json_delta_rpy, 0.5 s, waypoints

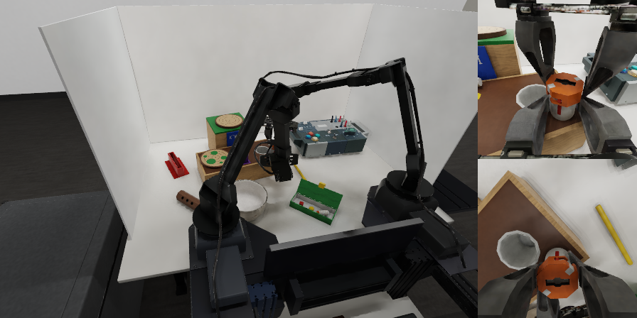R 372 -7 138, 0 0 -100, -56 -83 0, 45. L 359 -2 110, 96 -20 -17, -20 -98 2, 37. Camera -402 323 664, 79 -17 -59, -21 -98 0

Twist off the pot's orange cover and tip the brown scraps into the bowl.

{"right": {"position": {"x": 0.6, "y": 0.9, "z": 0.2}, "rotation": {"roll": -0.1, "pitch": -0.4, "yaw": 39.2}, "grip": 0.00}, "left": {"position": {"x": -0.2, "y": -0.9, "z": 0.0}, "rotation": {"roll": 0.1, "pitch": 0.0, "yaw": -0.3}, "grip": 0.00}}
